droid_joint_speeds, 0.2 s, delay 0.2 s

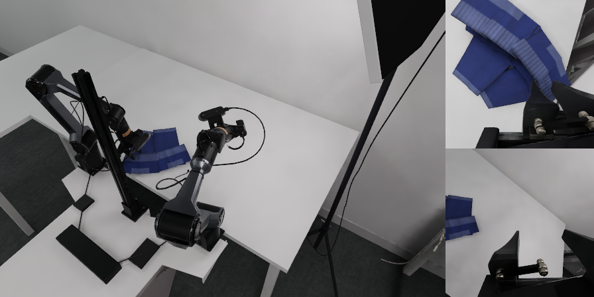R joints 16 41 -42 1 37 -27, 243 -215 272, 80 23 -56, 50 -77 39, 85. L joints -66 69 -30 9 49 16, 97 140 64, 13 -7 -99, -99 -3 -13, 32. Camera -423 -622 1002, 58 37 -73, 55 -83 1

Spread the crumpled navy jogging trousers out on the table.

[0.18, 0.42, -0.42, -0.05, 0.17, -0.22, 0.28, 0.26, -0.08, -0.06, -0.04, 0.18, 0.24, 0.68]
